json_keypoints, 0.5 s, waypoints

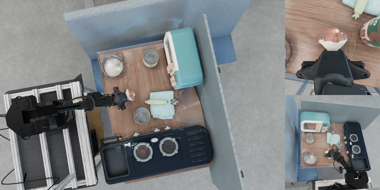R 266 28 39, 26 5 -96, 22 -98 0, 12. Camera 344 -18 964, 1 5 -100, 99 -16 0
{"arm": {"points": [234.7, 21.2, 154.9, 262.3, 43.5, 39.1, 269.3, 12.2, 39.2]}}

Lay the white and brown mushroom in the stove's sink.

{"arm": {"points": [233.5, 21.3, 158.2, 263.7, 39.9, 42.9, 269.1, 15.5, 43.1]}}
